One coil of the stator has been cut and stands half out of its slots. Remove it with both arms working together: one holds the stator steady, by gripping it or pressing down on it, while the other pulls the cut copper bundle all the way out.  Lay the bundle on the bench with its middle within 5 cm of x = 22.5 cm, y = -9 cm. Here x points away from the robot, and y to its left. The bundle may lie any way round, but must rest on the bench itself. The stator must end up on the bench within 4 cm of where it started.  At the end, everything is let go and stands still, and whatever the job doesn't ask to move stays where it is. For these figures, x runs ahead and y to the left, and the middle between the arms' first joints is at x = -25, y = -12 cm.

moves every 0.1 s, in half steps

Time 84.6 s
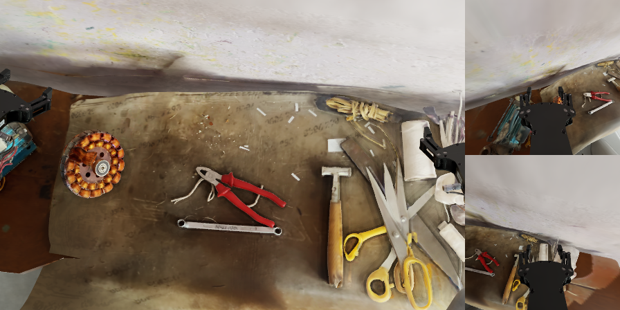C577 R581758323493559581599494513070e550753207 L415761342534560572591498459069e401751222

R471508496498496502482 L499506494500508502485
R442516493499492504482 L498510490500518502485
R425522492497490505487 L495516485498522502490
R454514495498494502500 L492512491498512502500
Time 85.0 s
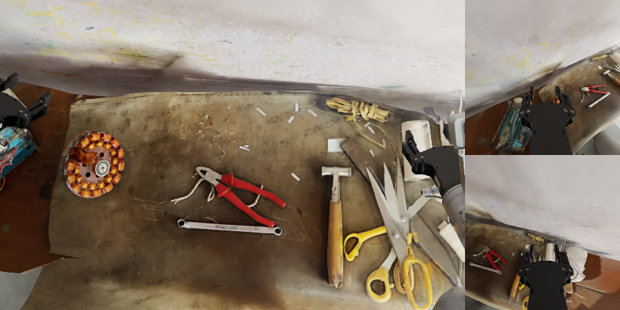C577 R571760321488560579598496517053e547753204 L415763341541560568586499449055e396750222

R454514495498494502500 L492512491498512502500
R439518491496492503500e491498477 L498512488500518502500
R423522491497488505500e491498473 L493516487501520504500
R454514493498492502500 L494512491500510502500
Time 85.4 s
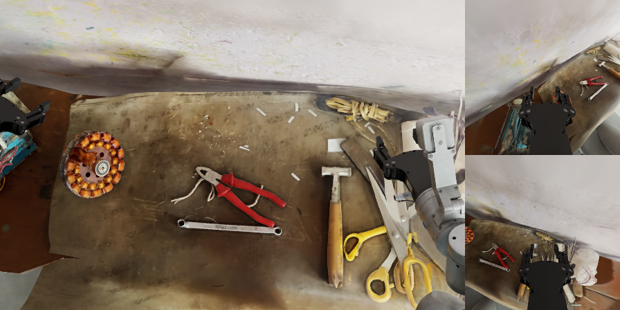C577 R560764320483561578597499522053e544753201 L415765339548561564580501440055e391747222

R454514495498494502500 L494512491498512502500
R440516493497492505500 L500512488498518502500e459478500
R423522491497490507500 L498516488499520504500e451472499
R456514494498494502500 L496514491499512504500
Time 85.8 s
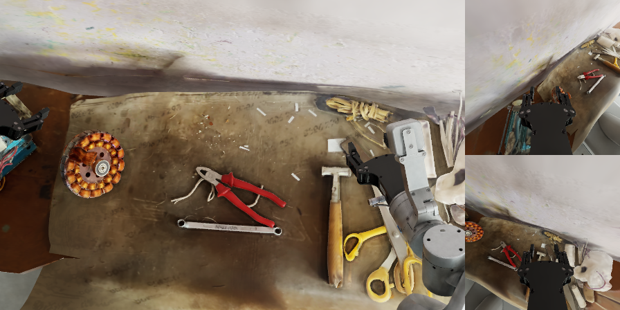C577 R549767319477561576596502527053e541753198 L415767337554561558572502431055e385744222

R454514495498492502500e503498485 L496514491498512502500
R442516493496492503500e503498483 L502514487500518502500
R424524488495490505500 L500516488501522504500e456468506
R452512493499492504500 L498510492500514502500e460470504
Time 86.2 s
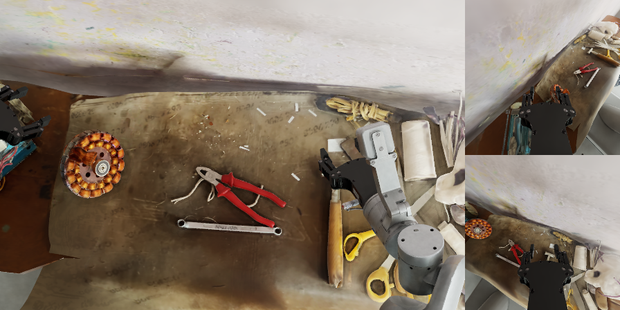C577 R539770318473562573595504532053e540753196 L416768335560561552564503423055e380741222

R454512495498492502500 L494516491499512504500
R442518493498492502500 L502516487498518502500
R423524493497490505500e498498488 L502516487498522502500e464468515
R452516493497494505500e513498491 L499508496500512502500e465468509
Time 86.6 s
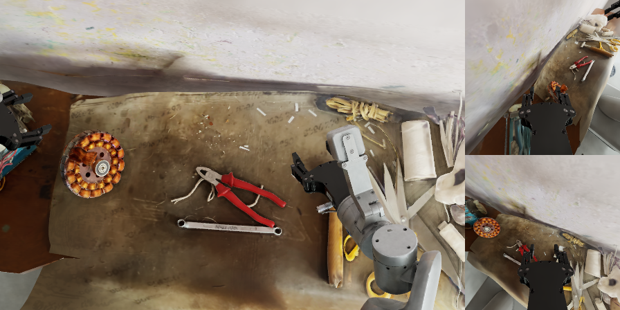C577 R528773317467562572593507537053e538752194 L417771333565562544554503416055e375736224

R456518492496492503500 L495512495499512506500
R444522493496492503500 L502516487499518504500
R425524492497490505500 L502514489501520504500
R452514495499494504500 L499508496500512502500e472468514
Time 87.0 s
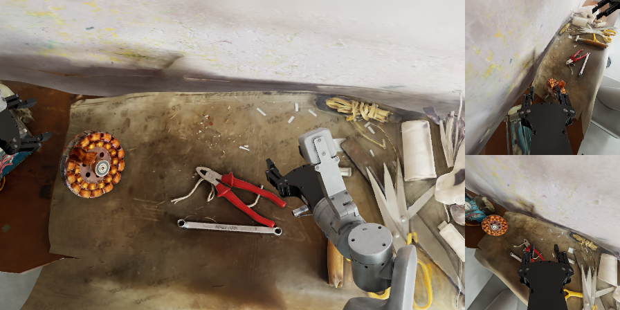C577 R516777315461562568590510542053e537752194 L417774331568563537544505410055e371732227

R454516495498494502500e510500498 L501508496500512502500e469462518
R442520493496492503500e513500502 L498516490499520504500
R425526490495488505500 L502518489499522504500
R455514497498492502500 L500508498500512502500
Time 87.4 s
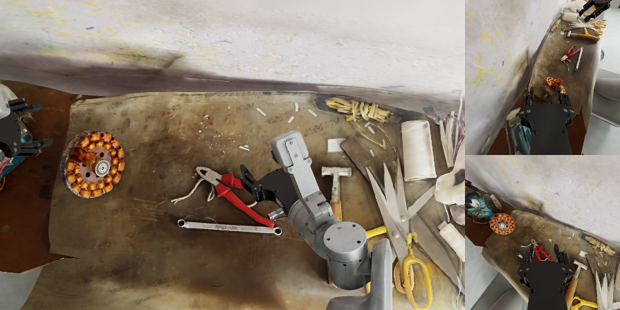C577 R505780314456563564588513546053e537752194 L418776329571565528533505406055e367727232

R453514497498494502500 L502506498500512502500e481472520
R442518497499492504500 L505512493500518502500e479466527
R423522493497490507500e506502511 L500516492501522506500
R455514497498494502500e520502510 L502508498500512502500
